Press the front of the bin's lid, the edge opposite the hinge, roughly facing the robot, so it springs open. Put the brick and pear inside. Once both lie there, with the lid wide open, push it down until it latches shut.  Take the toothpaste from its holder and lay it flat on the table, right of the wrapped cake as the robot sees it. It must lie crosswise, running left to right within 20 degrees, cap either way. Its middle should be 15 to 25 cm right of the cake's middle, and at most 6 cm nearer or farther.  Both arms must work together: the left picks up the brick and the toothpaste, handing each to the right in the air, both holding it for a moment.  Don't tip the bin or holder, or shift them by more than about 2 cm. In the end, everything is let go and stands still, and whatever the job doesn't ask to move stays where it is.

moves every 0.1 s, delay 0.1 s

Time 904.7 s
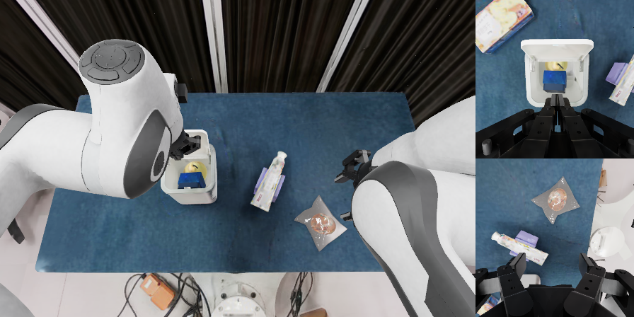C568 R555642286481598500504500400067e565556168 L466643311499600509600500504001e447552190

R494497491500501503500 L502500498
R494497491500501503500 L502500498
R495497491 L502500498
R497498493 L502500498
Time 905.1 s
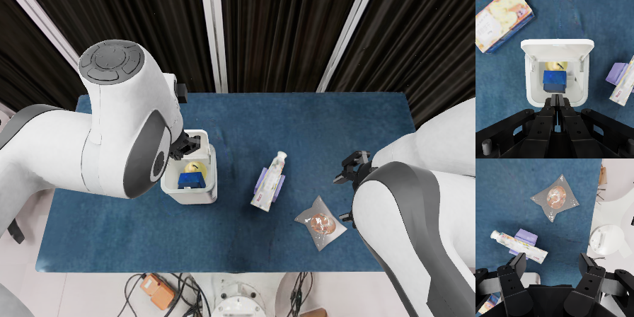C568 R554642285479598500503500400067e565556168 L466643311499600509600500504001e447552190

R498499495 L502500498
R499500498 L502500498
L501500498
hold
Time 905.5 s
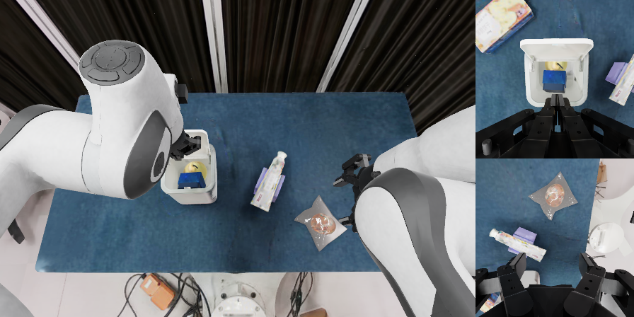C568 R553642284479598500502501400067e565557166 L466643310500600509600500503001e447552190

hold
hold
hold
hold
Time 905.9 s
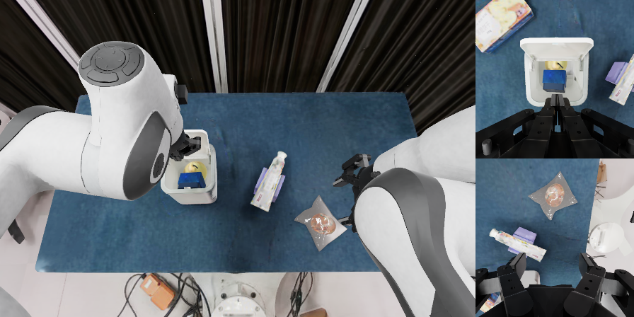C568 R553642284479598500502501400067e565557166 L466643310500600509600500503001e447552190

hold
hold
hold
L501500515502500500499
L500500529503500500499
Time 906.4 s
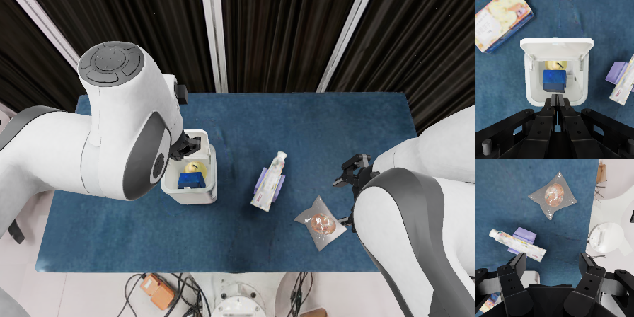C568 R553642284479598500502500400067e564557166 L466643311500600510600500503001e447552190

L499502554506500500499
L497505576506499501499
L496513584504499501499
L496522584
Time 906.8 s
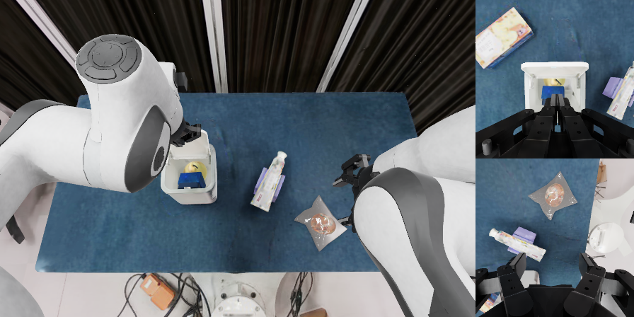C568 R553642284479598500503501400067e564557166 L466642323500598519600499504001e446551198

L498537563
L500548543497500501499
L501541510
L501527483
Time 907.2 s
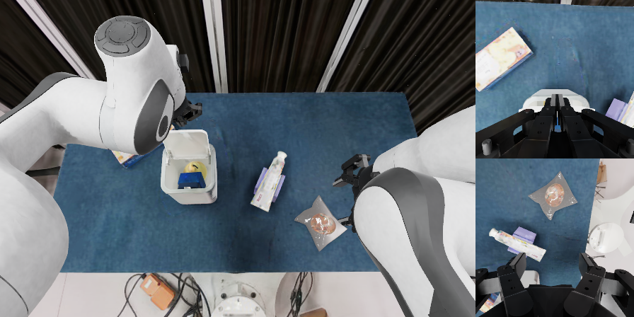C568 R553642284479598500503501400067e564557166 L466653336502598518600498504001e445551212

L500511462497500503499
L499501447497499503499
L499503437494499502499
L500509430490499501499
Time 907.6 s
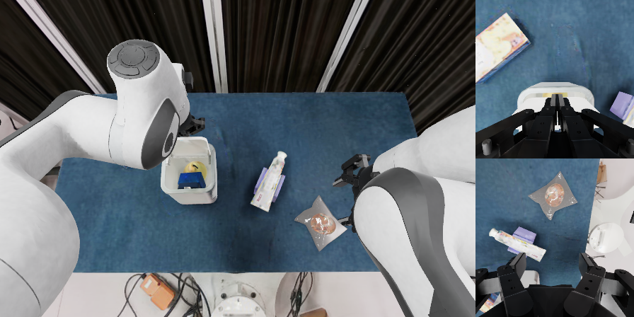C568 R553642284479598500503501400067e564557166 L466657326500599515600499503001e445551209

L500519435488499501499
L500528442487500500499
L501531458489500500499
L501532471491501499499
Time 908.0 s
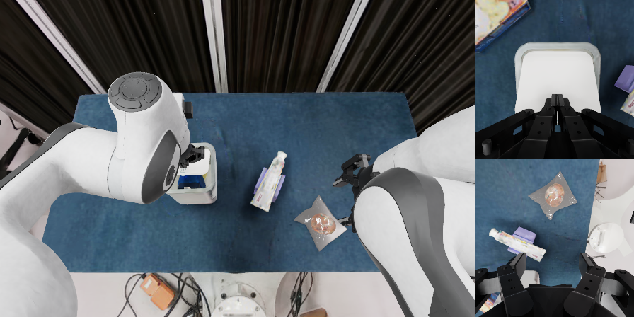C568 R553642284479598500503501400067e564557166 L466661311499600507600500505001e446551200

L502527483494501499499
L503524492496501499499
L505520498497502499499
L506519501497502499499
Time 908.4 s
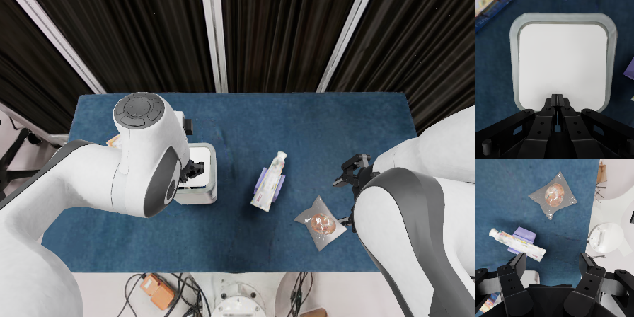C568 R553642284479598500503501400067e564557166 L465668304499600502600501505001e446551199

L506518502497502499499
L506518503498502499499
L506515503
L506512504
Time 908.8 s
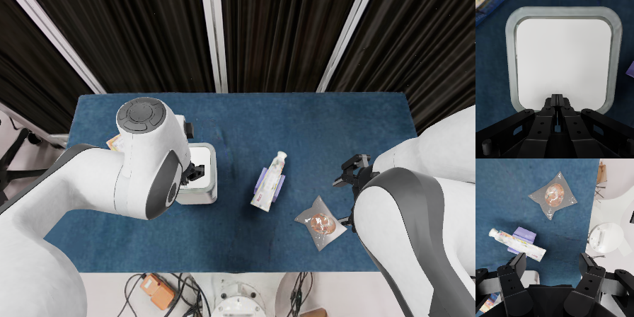C568 R553642284479598500503501400067e564557166 L465671304499600502600501505001e446551201

L506510504
L506509504
L506508504
L506508504
L506508504
L506508504
L506508504
L505508504
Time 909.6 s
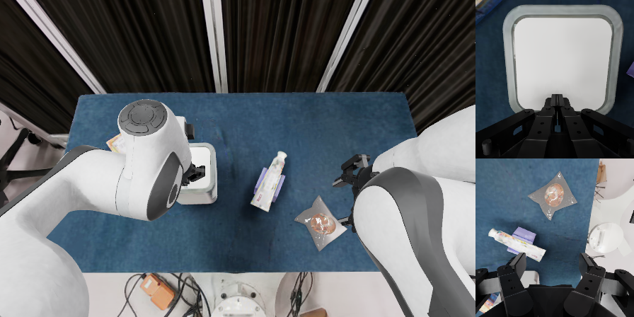C568 R553642284479598500503500400067e564557166 L466672304499600502600501505001e446551201

L503506504
L501504504
L501504503
L500504503
L500504503
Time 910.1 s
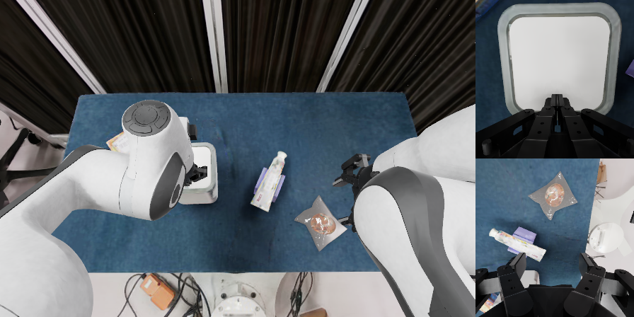C568 R553642284479598500503501400067e564557166 L467672304499600502600501504001e446551202

L500504503
L500504503
L500504503
L500504503
L500504503
L500504503
L500495503498500499540
L500485503498500499540
L509469501498502499540
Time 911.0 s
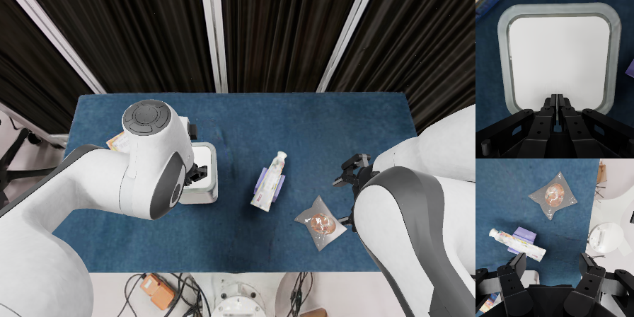C568 R553642284479598500503500400067e564557166 L467672305499600502600501504017e447551202

L517455499498504499540
L542454494499509500540
L563457489500514500537
L579477483500518500524
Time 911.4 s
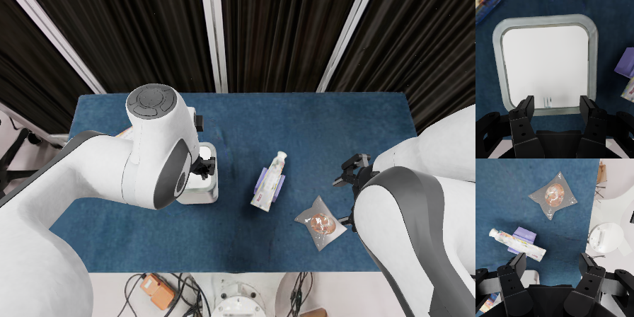C568 R553642284479598500503500400067e564557166 L475664306500600501600500496069e447551202

L585496480499520500511
L580518482498520500500
L576534487498519500500
L564541495498516500500
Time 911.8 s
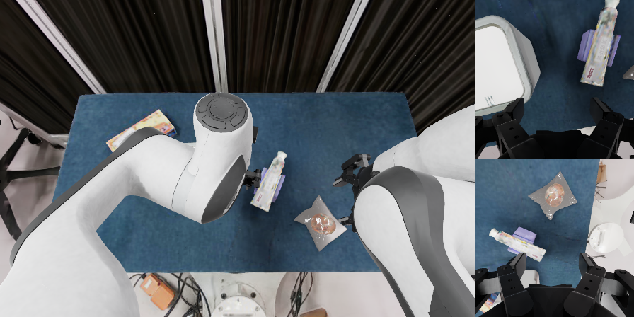C568 R553642284479598500503500400067e564557166 L501665299501600501596500474080e450551205

L554542501499514501500
L539533505499510501500
L529524507500507501500
L516511508501503502500
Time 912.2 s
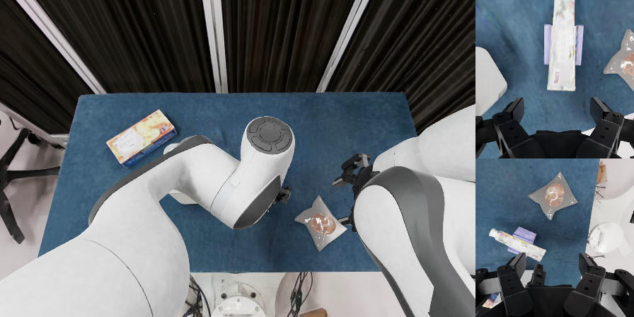C568 R553642284479598500503500400067e564557166 L515677297502600499592498461080e452553217

L506501509502501503500
L501494508503500503500
L498491507503499503500
L497491506503499503500
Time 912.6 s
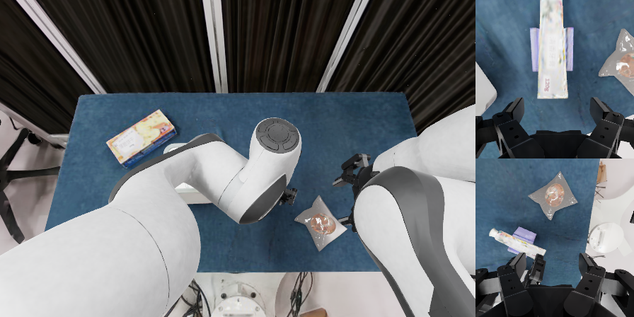C568 R553642284479598500503500400067e564557166 L518681298503600497591496459080e452554224

L496492505503499503500
L496492505503499503500
L496492505503499503500
L496492505503499503500
L496492505503499503500
L496492504503499503500
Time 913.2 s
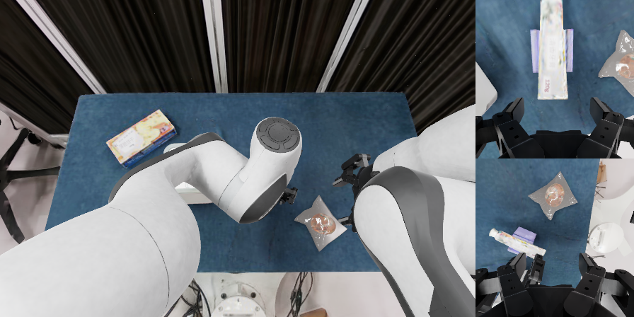C568 R553642284479598500503500400067e564557166 L518681299502600498591497459080e452554224

L496493503502499503500
L496495501
L495496500
L495496499
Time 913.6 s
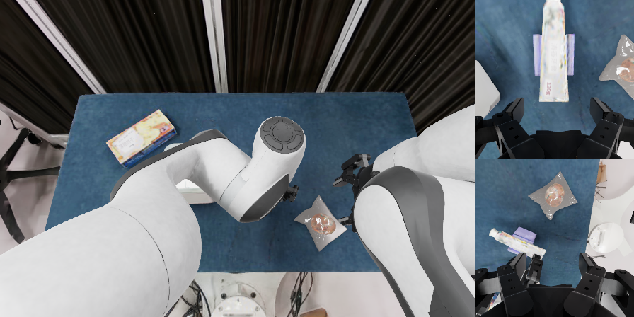C568 R553642284479598500503500400067e564557166 L519680300502600500591498459080e453554224

L495496499
L495496499
L495496499
L494497499
L495497499
L495497499
L496497499
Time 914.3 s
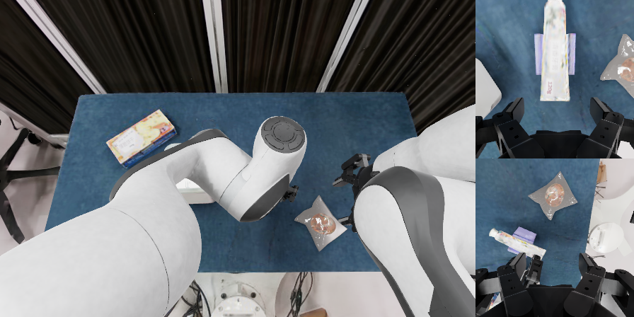C568 R553642284479598500503500400067e564557166 L518679300501600500591499460080e453554223

L497498499
L497498499
L497498499
L497498499
L497498499
L497499499
L498499499
hold
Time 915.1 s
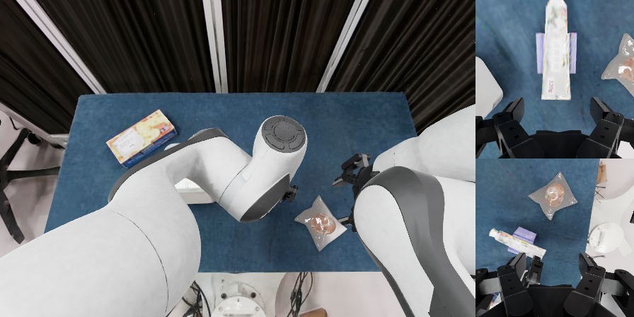C568 R553642284479598500503500400067e564557166 L518679299500600500592500460080e452554223

hold
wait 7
L499511500
L499521500
L500534500
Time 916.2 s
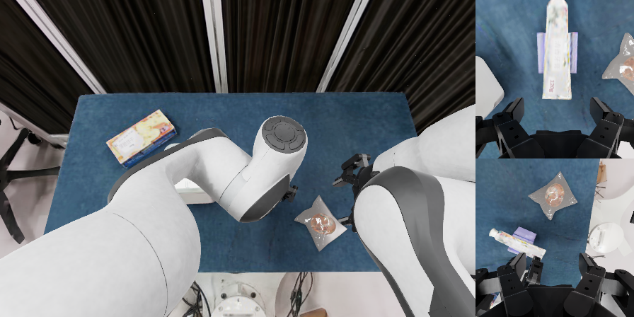C568 R553642284479598500503500400067e564557166 L517679299499600500592501460080e453554223

L504545501
L507552502
L509554502499501497500
L509546502498500496500
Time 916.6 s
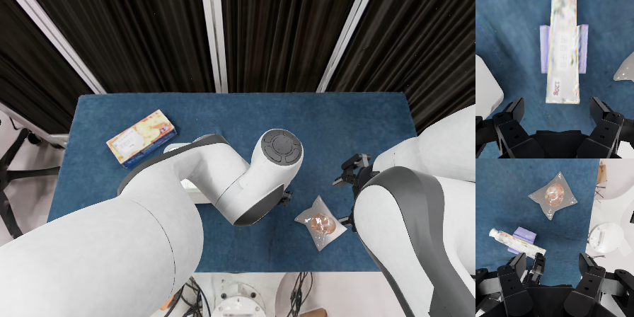C568 R553642284479598500503500400067e564557166 L515690299497600501591504459080e453556229

L510537502498500496500
L509526503499500497500
L509517505
L509510505
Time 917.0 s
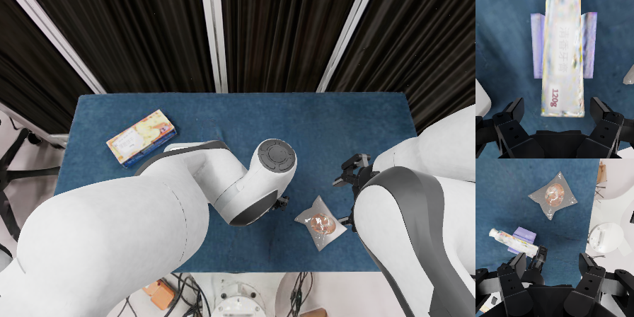C568 R553642284479598500503500400067e564557166 L515698298497600500591502459080e454559236

L510507505501500497500
L510506506500500497500
L509506506500500497500
L508506506500500497500
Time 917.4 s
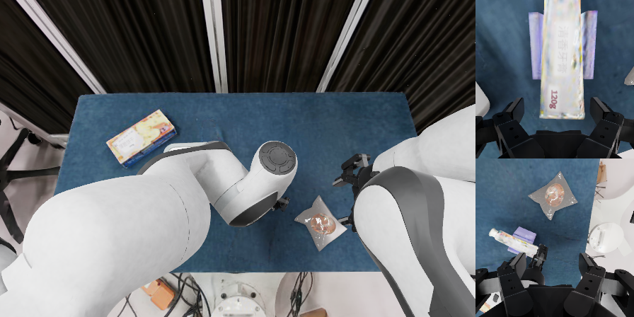C568 R553642284479598500503500400067e564557166 L515699298497600500591503459080e455559237

L508506506500500497500
L509506505500500497500
L509506505500500497500
L509506505500500497500
L509506505500500497500
L509506505500500497500
L508506505
L506505504
L504503503
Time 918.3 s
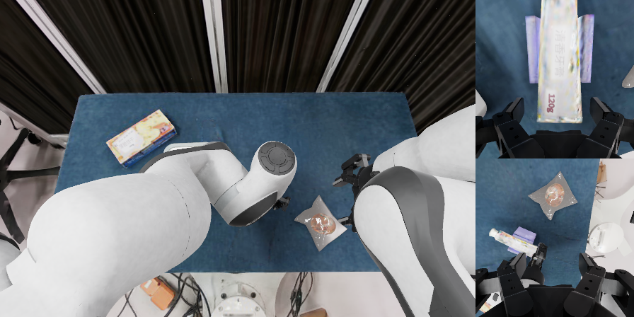C568 R553642284479598500503500400067e564557166 L517700299499600500591501459080e455560238

L502501503
L502500503
L501499503
L501500502
L501500502
L501500502
L501500502
L501500502
L501500502
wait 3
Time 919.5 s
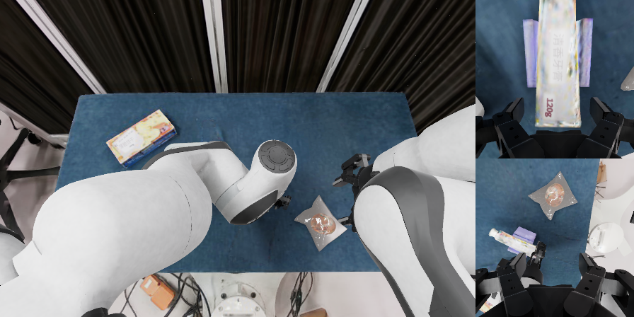C568 R553642284479598500503500400067e564557166 L518700299500600500591500459080e455560239

hold
hold
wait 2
L499499500500500500460
L499499500500500500460
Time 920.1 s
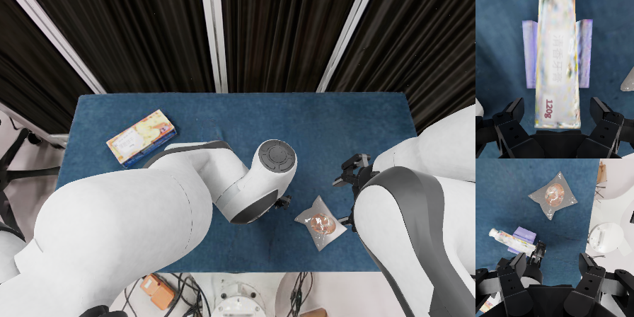C568 R553642284479598500503500400067e564557166 L518700299500600500591500459077e455561239

L499499500500500500460
L499499500500500500460
L499499500500500500460
L499499500500500500460
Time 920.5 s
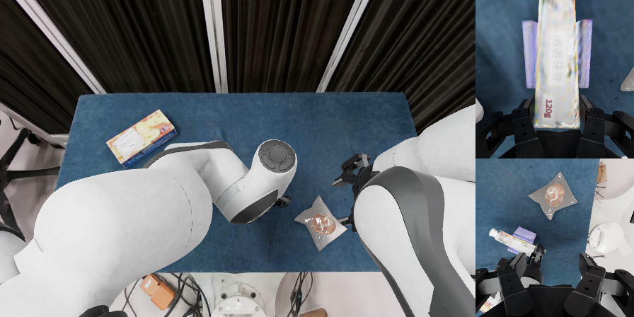C568 R553642284479598500503500400067e564557166 L518700299500600500591500459051e455561239

L499488500500500500460
L500476500
L499455500500501499490
L498435499500502499490
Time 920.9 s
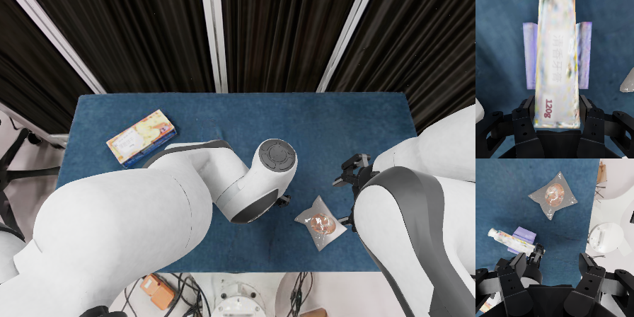C568 R553642284479598500503500400067e564557166 L518699300500600500591500459051e454559237

L494431498500513498490
L489436497501523497490
R497502505 L486451495501531495490
R494503510 L484466493501534494490
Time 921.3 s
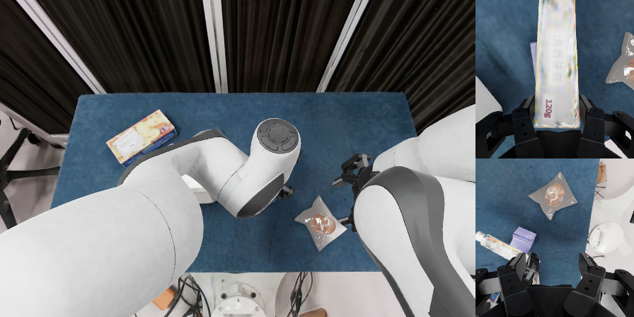C568 R553642284479598500503500400067e564556167 L518681303504600501583498444051e453555227

R489507519 L483479492501535494490
R484510528 L483485491501535494490
R481513535 L485487491502535493490
R479515539 L486486493504536492490
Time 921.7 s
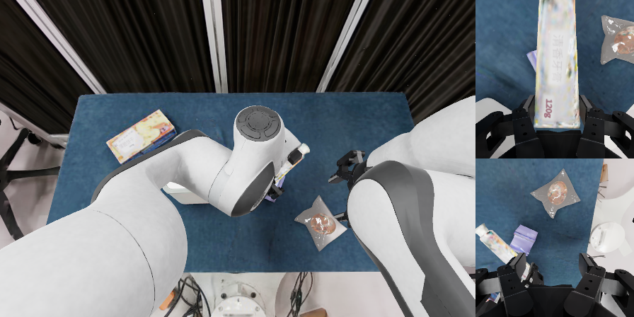C568 R550643288479598500504501400067e565555171 L515677304510599500557494418051e451553221

R478515540 L486486494505535492490
R478515540 L486486495507535492490
R480512536 L487487495507531493490
R482510533 L489488495507528493490
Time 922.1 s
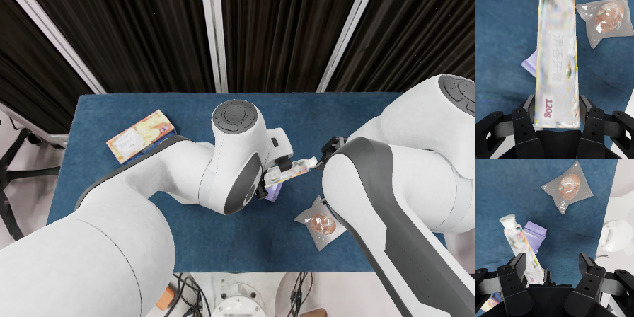C568 R545648297479598499505500400067e564552183 L512675305517599499524495403051e450553218

R485507526 L492489494506521494490
R488505521 L494490493505516495490
R491502515 L497491491503510496490
R494500510 L499492490502505497490
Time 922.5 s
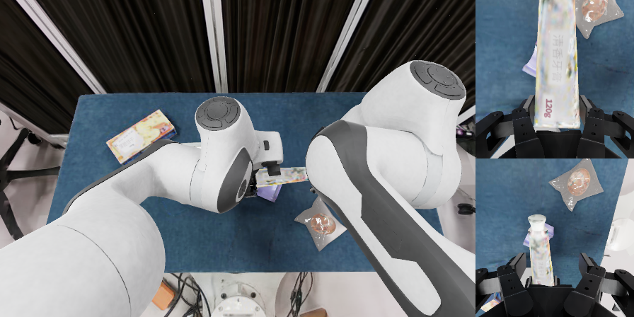C568 R542650303479598498505499400067e564551190 L510673307520598500505499400051e450552217

R495499507501503501500 L500493490502503497490
R495499506502503501500 L500493489501501497490
R496499505 L500493489501501497490
R496499505 L500493490501501497490
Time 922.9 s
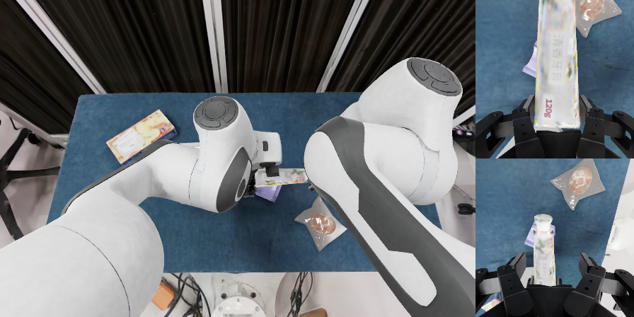C568 R542650303479598498505499400067e564551191 L510673306520598500504499400051e450552216

R497499505 L500493490501501497490
R497499505 L500493490501501497490
R497499505 L500493490501501497490
R497499505 L500493490
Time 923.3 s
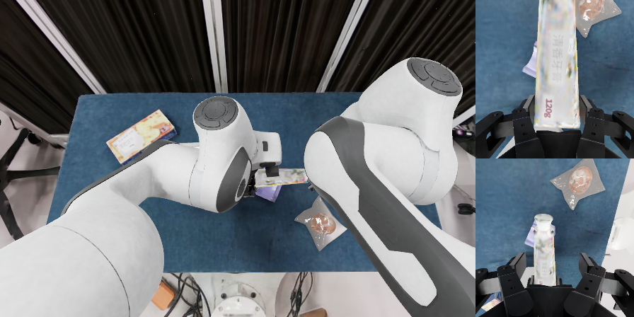C568 R541650303479598498505499400067e564551191 L510673306520598500503499400051e450552216

R497499505 L500493490
R497499504 L500493490
R498500503 L500493490
L500494491
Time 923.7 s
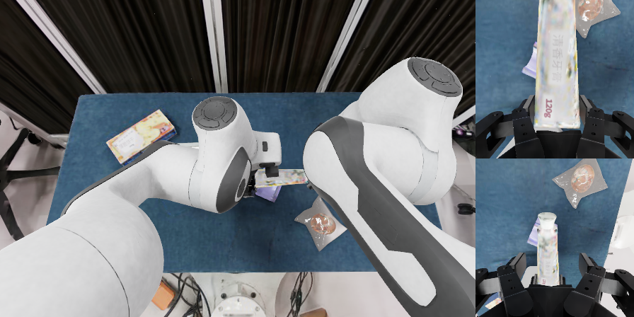C568 R541650304478598499503500400067e563551191 L510673306521598499502499400051e450552216

L499495493
L500497495
R502501500 L500499498
R502501500
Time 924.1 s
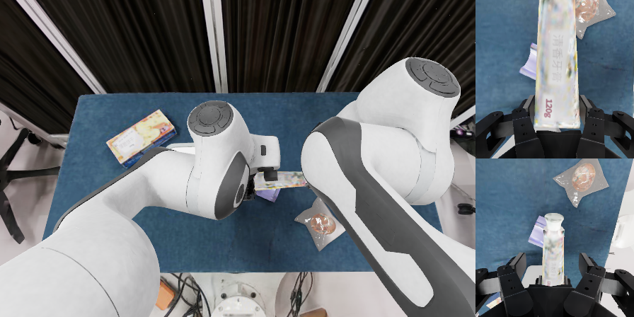C568 R540649305478598500503500400067e563551191 L509671304522598501502500400051e449551212

R502501500
R502501500 L502501500
L502501500
L502501500
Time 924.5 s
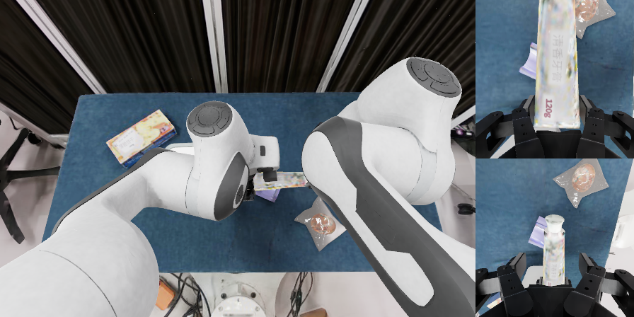C568 R541650305478598500502500400067e563551191 L509671304522598501502500400051e449551212

L502501500
hold
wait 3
R498509499
R496517498
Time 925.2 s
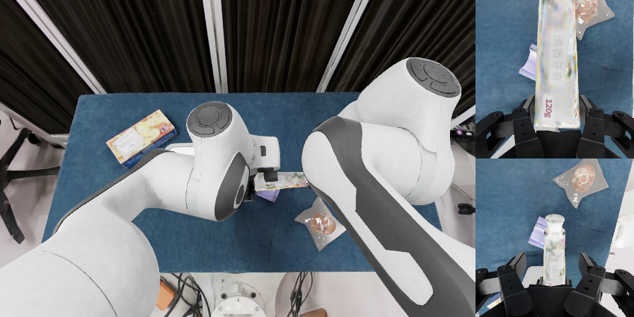C568 R541650305478598500502500400067e563550192 L510671304523597501502500400051e449551212

R493528497
R491537496
R491539497
R491538497
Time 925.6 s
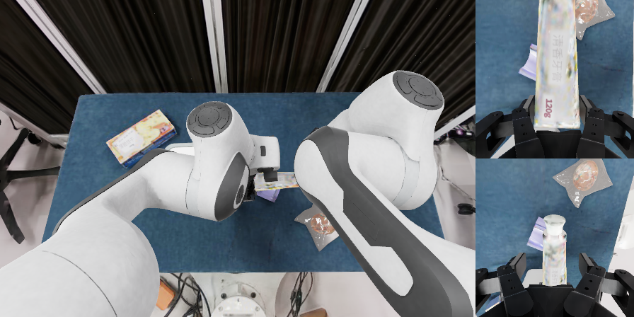C568 R539658304479598500501501400067e562550195 L510671304523597501502500400051e449551212

R492530498
R493522499
R494514499
R494509499
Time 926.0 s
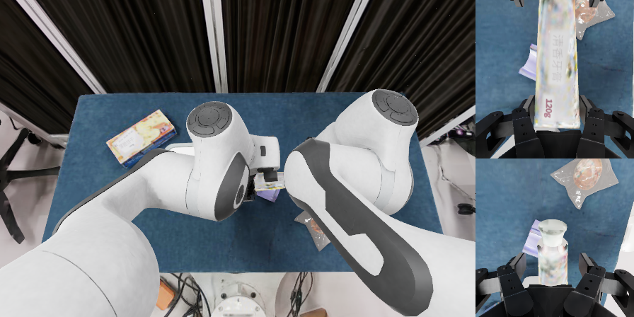C568 R538667304479598500500500400067e562550199 L510671304523597501502500400051e449551212

R495505498
R495502498
R495501498
R495500498
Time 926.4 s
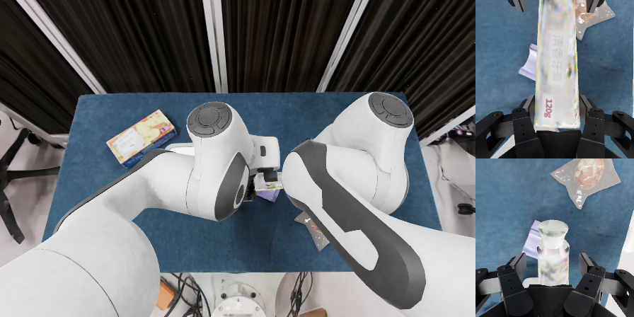C568 R537668304479598500501500400067e562550200 L510672304523597500502500400051e449551212

R496500498
R496500498
R496500498
R496500498
R496500498
R496500498
R498500498
hold
R502500499
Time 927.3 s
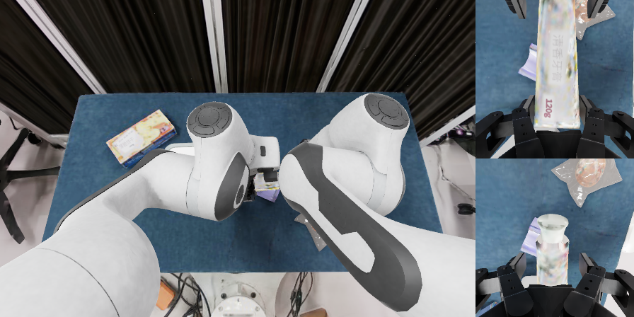C568 R536668304479598500502500400067e562550200 L510672304523597500502500400051e449551212

R502500499
R502499499
hold
hold
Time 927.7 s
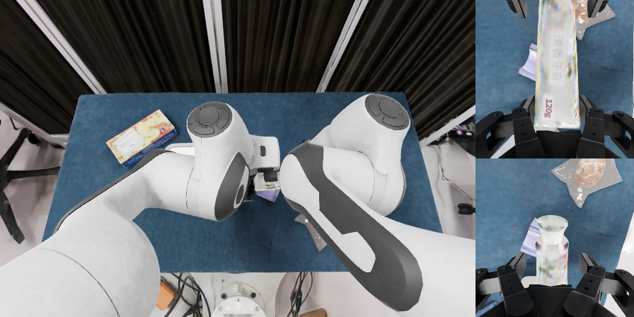C568 R536668304478598500502500400067e562550200 L510672304523597500502500400051e449551212

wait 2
R501499500500500500460
R501499499500500500460
R501499499500500500460
R500499499500499500460
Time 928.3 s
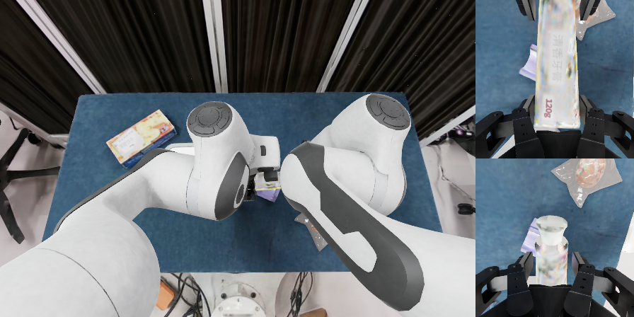C568 R537668304478598500502500400039e562550200 L510672304523597500502500400051e449551212

R500499499500499500461
R500499499500499500462
R500499499500499499462
hold
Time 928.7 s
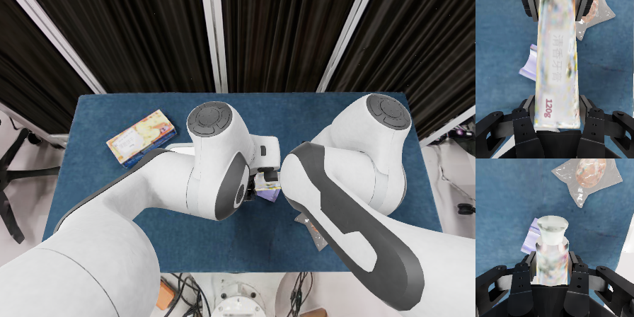C568 R537668304478598500502500400039e562550200 L510672304523597500502500400051e449551212

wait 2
L500500500500499500525
L500500501500499500525
L500500501500499500525
L500501500500499500517
